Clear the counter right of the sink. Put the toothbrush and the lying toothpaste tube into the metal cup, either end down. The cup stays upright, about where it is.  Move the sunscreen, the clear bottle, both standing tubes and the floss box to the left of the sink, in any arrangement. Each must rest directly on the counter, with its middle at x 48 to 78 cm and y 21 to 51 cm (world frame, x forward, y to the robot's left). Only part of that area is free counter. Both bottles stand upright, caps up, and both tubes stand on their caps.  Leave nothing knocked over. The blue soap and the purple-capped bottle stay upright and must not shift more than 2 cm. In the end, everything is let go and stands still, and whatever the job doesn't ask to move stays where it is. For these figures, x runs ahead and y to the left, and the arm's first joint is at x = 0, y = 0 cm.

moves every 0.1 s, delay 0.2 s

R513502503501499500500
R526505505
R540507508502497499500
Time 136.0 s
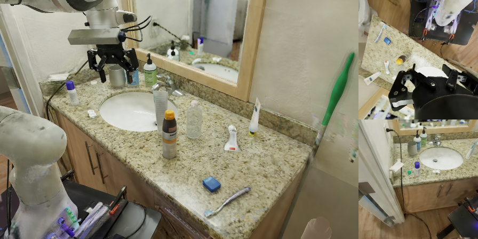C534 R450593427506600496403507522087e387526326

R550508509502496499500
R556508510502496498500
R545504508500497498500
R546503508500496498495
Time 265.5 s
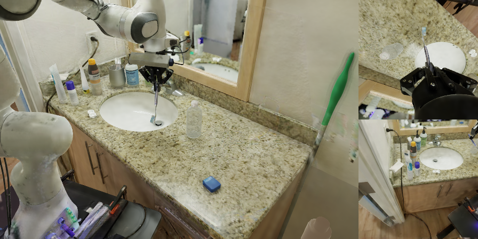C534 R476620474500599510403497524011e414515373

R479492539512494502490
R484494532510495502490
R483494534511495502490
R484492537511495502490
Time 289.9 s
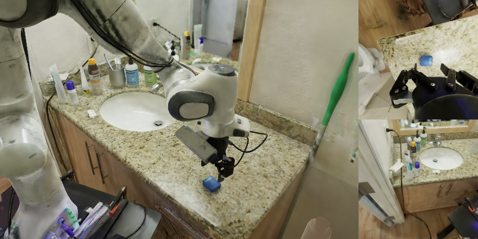C534 R523653388499600500445500583079e429519376

R503523503
R503520504502498499500
R503517505503498498500
R503514506503499498500
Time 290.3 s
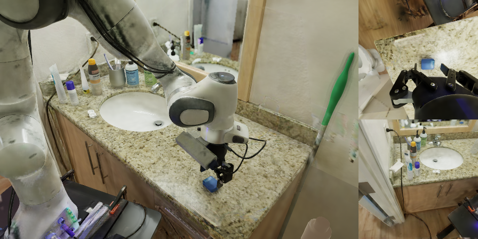C534 R523658387498600498444500583079e432520377

R503513506503499498500
R503513506503499498500
R503513506504499498500
R503511506504499498500
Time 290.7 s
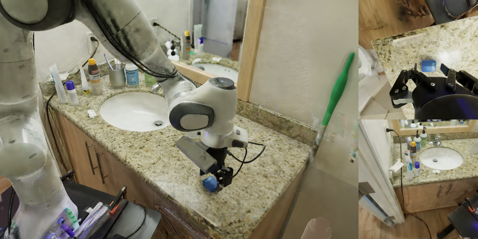C534 R523661387498600497444501583079e434521379

R503508505503499498500
R503505505503499498500
R503504505503499498500
R503503505503499498500
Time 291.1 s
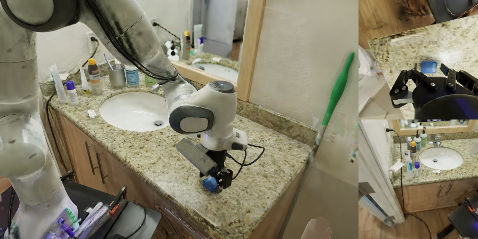C534 R523663387498600498444500583079e436522380

R503503505503499498500
R503503505503499498500
R503503505503499498500
R503503505503499498500
R502503504503500498500
R501503501
R500502499
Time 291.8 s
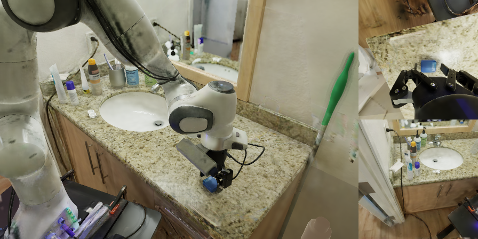C534 R524664389499600500443500582079e436522380

R499501498
hold
hold
hold
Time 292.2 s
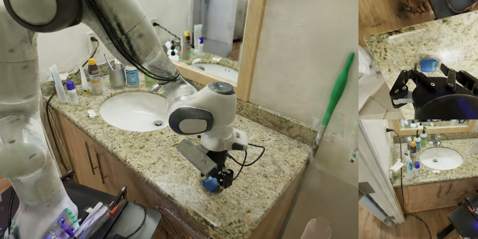C534 R524664389499600500443500582079e436522380

R498500499
R498500499
R498500500
R498500500
hold
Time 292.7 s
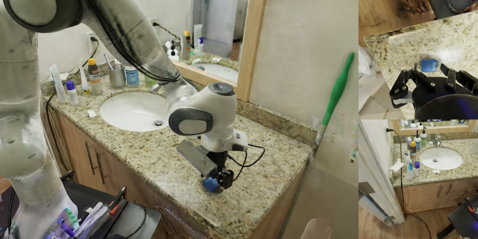C534 R524664389500600501443499582079e436522380

hold
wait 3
R499498500500500500460
R499498500500500500460
R499498500500500500460
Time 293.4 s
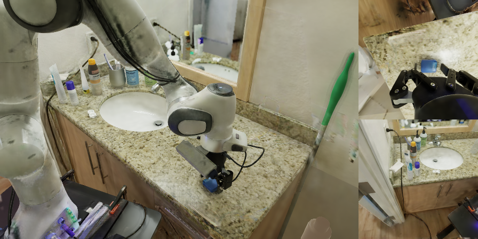C534 R524664389500600501443499582077e436522380

R499498500500500500460
R499498500500500500460
R499499500500500500460
R499499500500500500460
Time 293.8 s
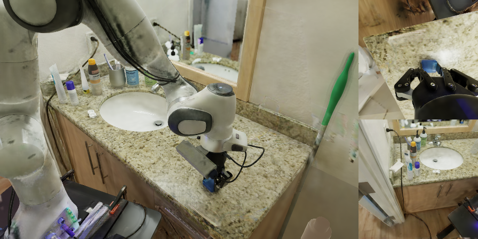C534 R524664389500600501443499582049e436522380

R499499500500500500460
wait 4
R500492500
R500486500
R500477500
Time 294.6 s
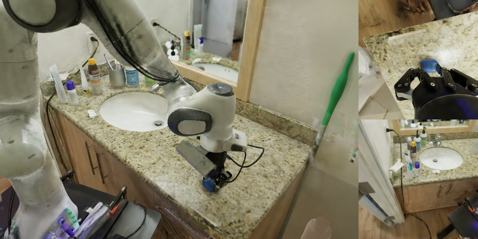C534 R524664389500600501443499582049e436522379

R498470499
R497470498
R497471496
R497481496498500502490
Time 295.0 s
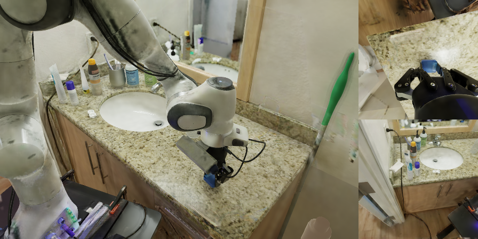C534 R525658390501600503443498582049e432520377

R497489495497501502490
R497496495497501502490
R497500495496501502490
R497501495497501502490
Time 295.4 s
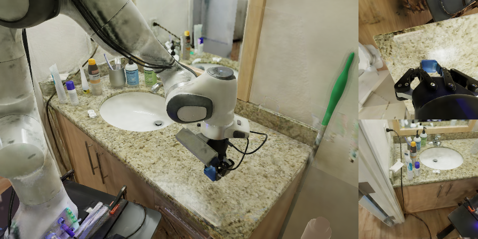C534 R525653390501600504442498582049e429519375

R498501496497501502490
R498500496497501502490
R499500496497501502490
R499500496497501502490
R499500496497501502490
R499500496497501502490
R499500496497501502490
R500500497497501502490
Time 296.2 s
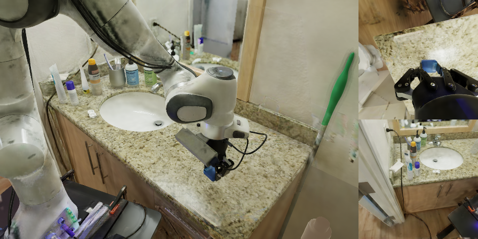C534 R524653390501600503442498582049e429518375

hold
R502499500
R503499500
R504499500
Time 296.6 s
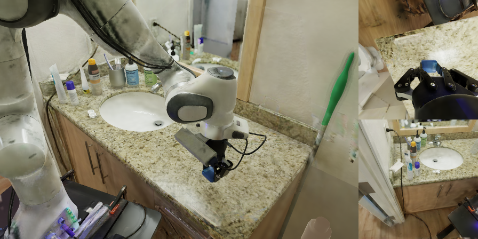C534 R523653389499600501443499582049e429518375

R504499500
R504499500
R504499500
R504499500
R503499500
R503500500
R502501500
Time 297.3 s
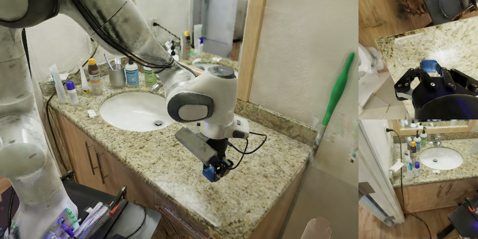C534 R523652389499600501443499582049e429518375

R501502500
R501502499
R501502499
R491501508500498500490
R482500517500496500490
R472499527500494500490
R463497533500492500490
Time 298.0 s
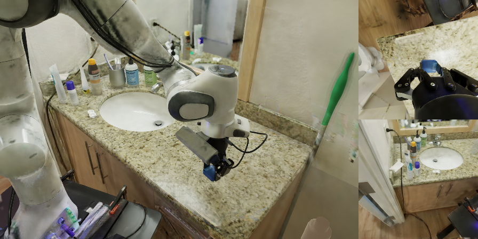C534 R523652390499600500442499582049e428518375

R458495536501490499490
R466495525502493499490
R466495524502492499490
R466495524502491498490
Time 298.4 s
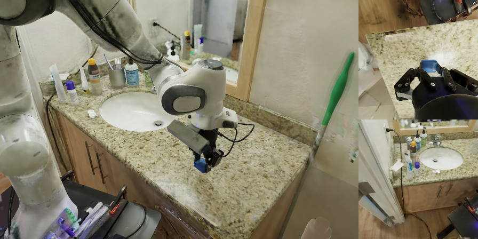C534 R514652400498600499435499576049e424517375

R462495529501490498490
R468496524502492498490
R467496526502492498490
R466496526502491498490
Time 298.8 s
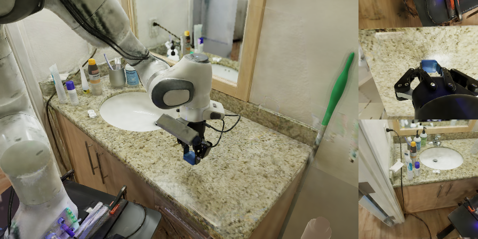C534 R507651407498600499430499571049e419516374

R463496530502489498490
R469497524502491498490
R468496525501491498490
R468496526501490498490
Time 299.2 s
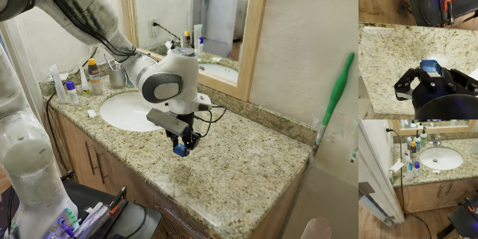C534 R499650415498600499423499564049e415515372

R464496529501489498490
R470497523502491499490
R468497523502491499490
R467496524501490499490
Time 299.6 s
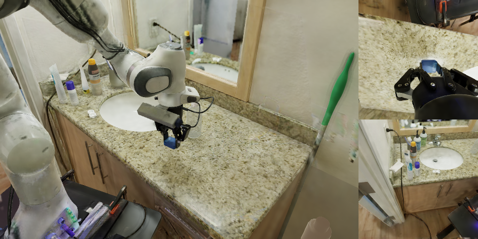C534 R489649425499600499416499555049e411514371

R463496528501489499490
R469497523501491499490
R468497523501491500490
R467497523501490500490
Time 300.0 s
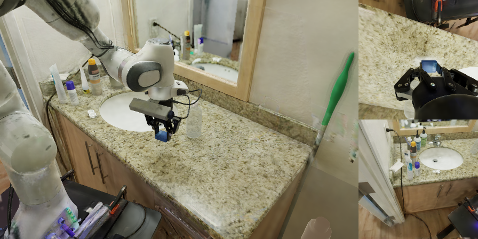C534 R482648432499600499412500547049e409514371

R463496527501489500490
R469497522502492500490
R467497523502492501490
R466497524502491501490
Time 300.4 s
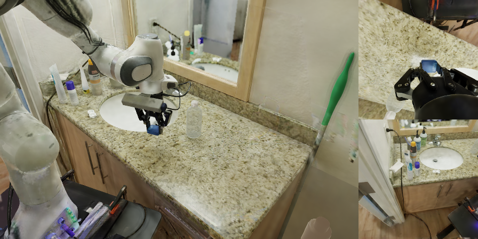C534 R474647440500600499407500538049e407514371

R461497528502489501490
R467497523502492501490
R466497525502492502490
R466496527502491502490
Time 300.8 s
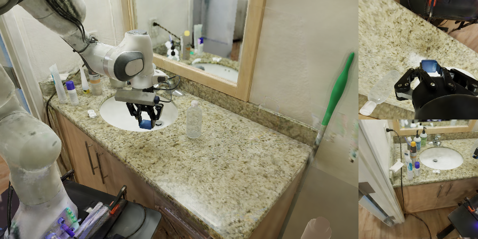C534 R465646449501600499403501526049e405514371

R463495532502490502490
R470496527501492502490
R469496528501492503490
R468497530501492503490
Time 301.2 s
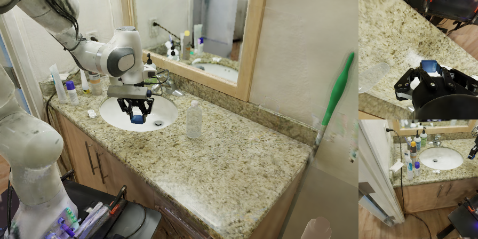C534 R457645455502600499402502518049e404514372

R464498535501490503490
R470500529501492503490
R469502531501492503490
R469502532500492503490
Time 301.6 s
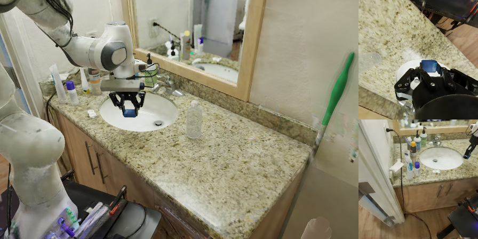C534 R447642464502600500400502507049e404514373

R465502537500490504490
R471503531500493504490
R469503532500492504490
R467504533500492504490
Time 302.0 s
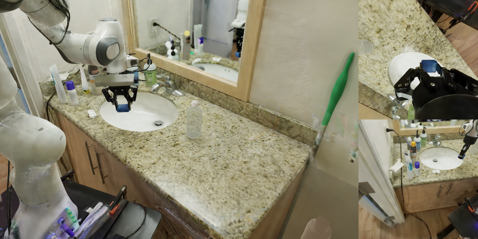C534 R439641472502600500400502497049e404514377

R463503536500491504490
R468503530500492504490
R467505530500492503490
R465506531500492503490
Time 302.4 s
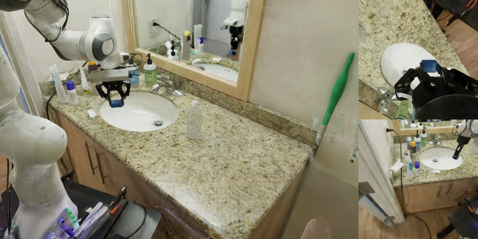C534 R431641480502600500401502488049e404515381

R461506533499491503490
R468506527499493503490
R467508528499493503490
R466510528499492502490
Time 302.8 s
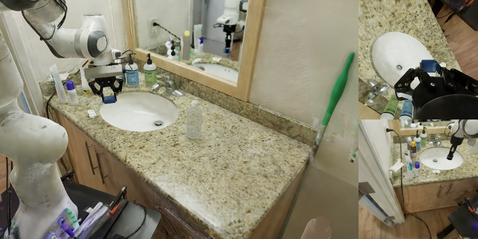C534 R421641488501600501402501480049e404516386

R461511530499491502490
R468510525499493502490
R466513524499493502490
R465514524499492501490
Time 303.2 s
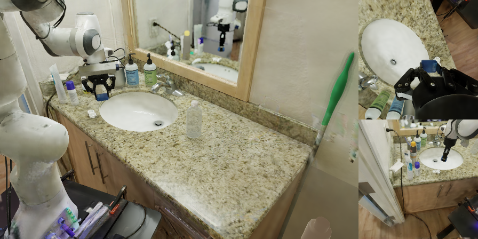C534 R411642495500600501404500472048e405517392

R460516526499491501490
R467514522500493501490
R465517522500494501490
R465520522500493501490
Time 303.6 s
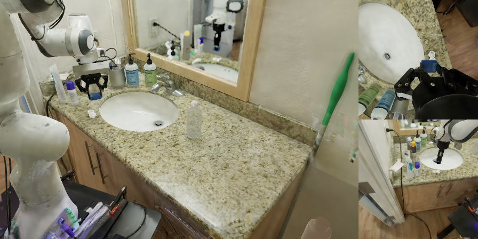C534 R402644500500600500406500465048e404519397

R462522523500493501490
R463527523500493502490
R467530522501494502490
R472530520501495502490
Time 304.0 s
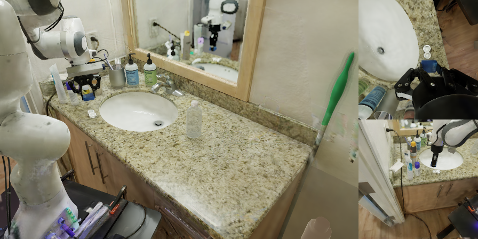C534 R392648504501600499409500459048e404522404

R481524517501497502490
R487522513
R491520511
R493520509
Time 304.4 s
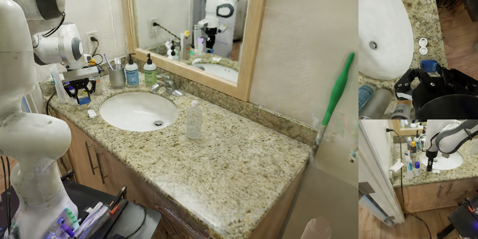C534 R387655507501600498411500455048e404525410

R493519508
R494517508
R494516508
R494515508
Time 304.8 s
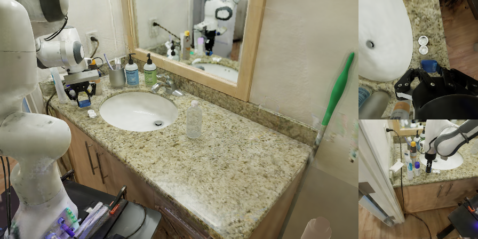C534 R387659508501600498411500455048e404527413

R495516507
R495514507
R495512507
R495509507
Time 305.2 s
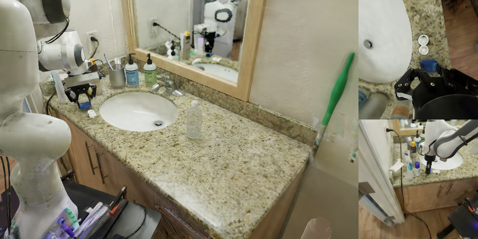C534 R386662508500600498411499455048e404528414

R495507507
R495506507
R495506507
R496505505
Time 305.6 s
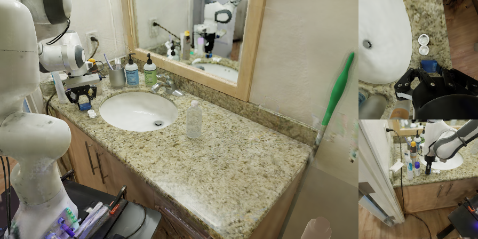C534 R386662508500600498411499455048e404528415

R497504503
R499502502
hold
hold
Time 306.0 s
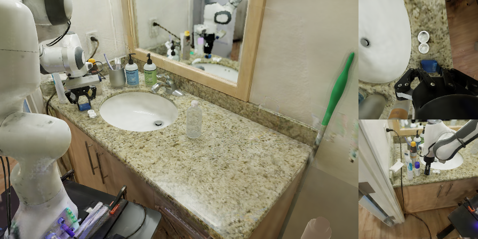C534 R385664509499600499411499455048e404529416

hold
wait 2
R500500500501500500526
R500500499500500500526
R500500499500500500526
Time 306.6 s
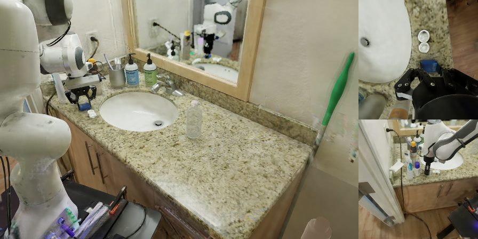C534 R385664510499600500411499455048e404529416

R500500498500500500519
R500500498500500500510
hold
hold
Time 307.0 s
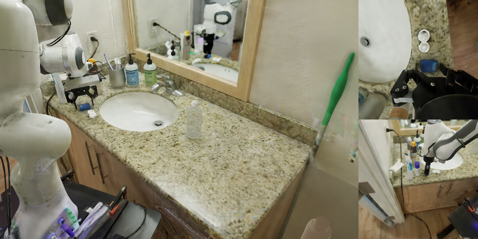C534 R385664510499600500411499455075e404529416

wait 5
R500490498
R500479498
R507466494500502500500
R513454490500503500500
R524455480499507500500
R532460472498510501500
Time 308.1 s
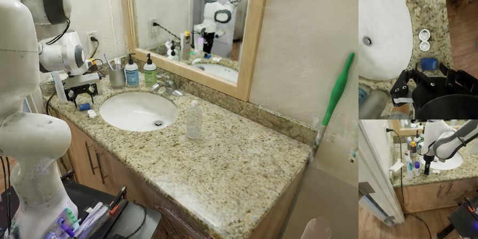C534 R386660511500600501411500455075e404528414

R536468466497511502500
R539476463497512502500
R539480463498512502500
R539482462498512502500
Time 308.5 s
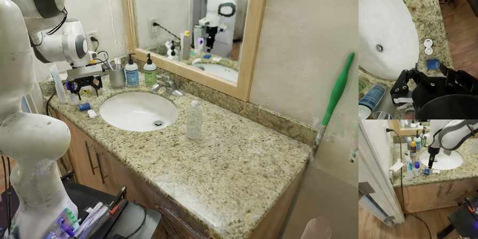C534 R395650507501600502407502464075e405523406

R528485468498509502500
R527484468498509502500
R528484468498510503500
R533483466498512503500
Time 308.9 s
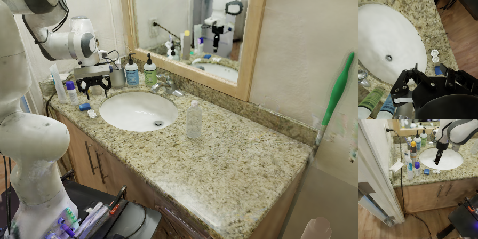C534 R408646500502600501403502476075e405519397

R527485470499510503500
R527485469499511502494
R527484468499511503494
R530483466499513503500
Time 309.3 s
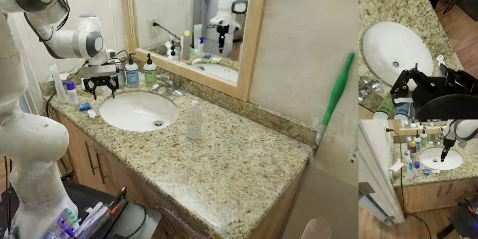C534 R418643493502600501401502486073e406517391

R524485471499511503500
R525484470499511503500
R526483469499512503500
R529482467499514503500
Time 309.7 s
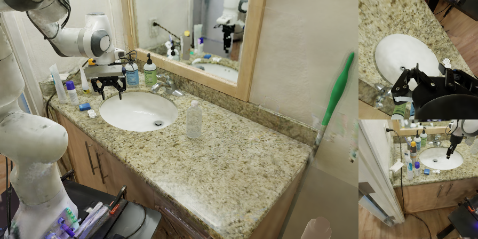C534 R428640487502600501400502497069e405515385

R522485472499512503500
R523484471499512503495
R523483470499513503495
R528482468499514503500
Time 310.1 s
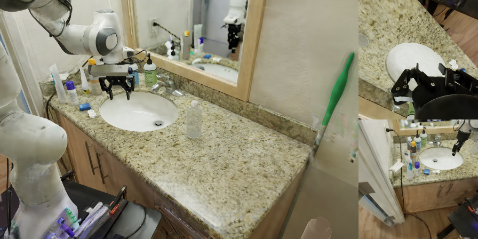C534 R438636481502600501400502509067e405515380

R521484473499512503500
R523484473500512503500
R524484473500513503500
R529482470499514503500
